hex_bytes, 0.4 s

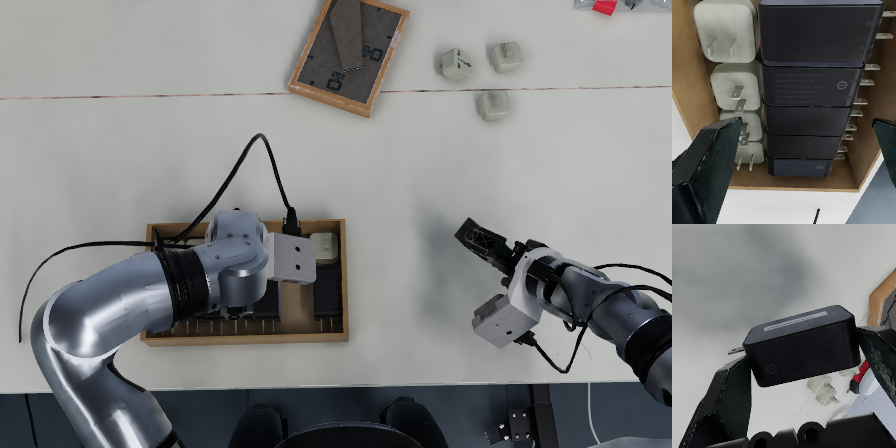R 187 839 245, -37 77 52, -75 -57 32, 66. L -122 836 207, -15 99 0, 4 1 -100, 72. Camera 917, 0 95 31, 100 0 0

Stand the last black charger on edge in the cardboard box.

8D7A7593270F6B296153C6717E47FB8008008001E8
